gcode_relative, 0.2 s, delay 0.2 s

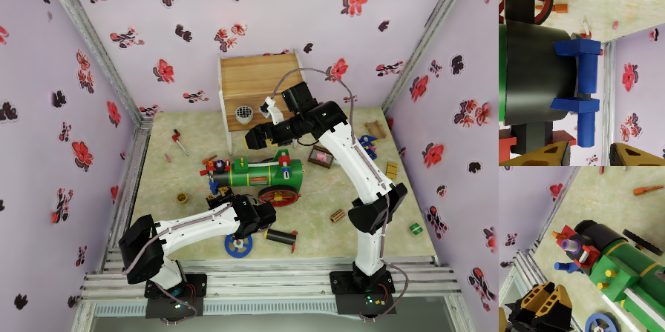R 346 28 322, 10 76 -64, 53 -58 -62, 93. L 241 160 198, 78 48 -41, -52 85 1, 25. Camera -129 44 961, 53 1 -85, -1 -100 -2

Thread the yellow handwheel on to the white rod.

T2 G91 G1 X0.5 Y0.7 Z-0.3 A0.1 B0.0 C0.2 S24.9
